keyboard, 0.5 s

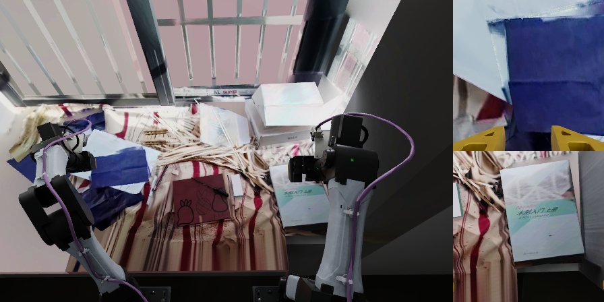R 231 625 365, 2 89 46, 100 -2 -1, 93. L -503 831 511, -7 92 39, 99 0 17, 26. Camera 942, 0 82 57, 100 0 0

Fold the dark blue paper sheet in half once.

L> a9 f21 w7 x1
